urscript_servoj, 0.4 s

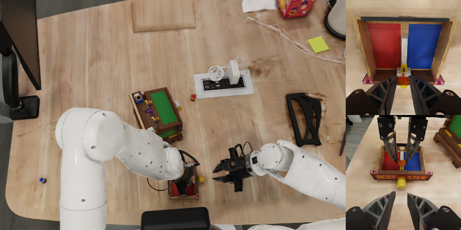R joints 7 -7 -42 -120 34 5 40, 257 -161 76, 0 65 -76, 100 -1 0, 19. L joints 149 96 -120 -116 69 -4 -1, 257 -67 56, 1 -35 -94, 100 1 0, 17. Camera 16 -1 1169, 40 -2 -91, -7 -100 -1
servoj([0.1205, -0.1178, -0.7247, -2.1009, 0.5998, 0.0860, 0.6908]) # right
rq_move(197) # right
servoj([2.5986, 1.6726, -2.1015, -2.0276, 1.2066, -0.0687, -0.0231]) # left
rq_move(201) # left

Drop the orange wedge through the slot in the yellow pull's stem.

servoj([2.6321, 1.6905, -2.0931, -2.0019, 1.2101, -0.0661, -0.0331]) # left
rq_move(255) # left
